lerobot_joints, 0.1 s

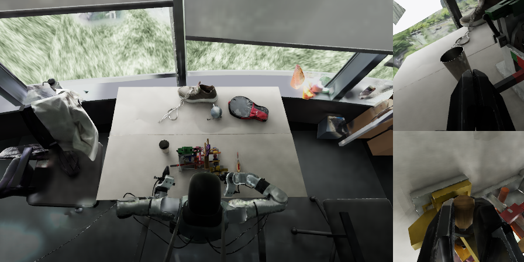R joints -48 -85 57 -32 -42 -31 26, 195 -92 68, 18 53 -83, -11 85 52, 17. L joints 9 87 -53 -40 -16 -18 70, 211 189 119, 100 -4 -9, -8 -89 -45, 0. Camera -92 37 1154, 46 1 -89, 7 -100 2
{"right_j1.pos": -47.6, "right_j2.pos": -84.6, "right_j3.pos": 56.7, "right_j4.pos": -32.4, "right_j5.pos": -42.5, "right_j6.pos": -31.1, "right_j7.pos": 26.5, "right_grip.pos": 20, "left_j1.pos": 8.9, "left_j2.pos": 87.0, "left_j3.pos": -53.1, "left_j4.pos": -40.0, "left_j5.pos": -16.4, "left_j6.pos": -17.8, "left_j7.pos": 70.1, "left_grip.pos": 0}

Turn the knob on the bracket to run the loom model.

{"right_j1.pos": -47.2, "right_j2.pos": -85.0, "right_j3.pos": 56.9, "right_j4.pos": -31.6, "right_j5.pos": -43.2, "right_j6.pos": -30.7, "right_j7.pos": 26.2, "right_grip.pos": 0, "left_j1.pos": 8.9, "left_j2.pos": 87.0, "left_j3.pos": -53.1, "left_j4.pos": -40.0, "left_j5.pos": -16.4, "left_j6.pos": -17.8, "left_j7.pos": 70.1, "left_grip.pos": 0}
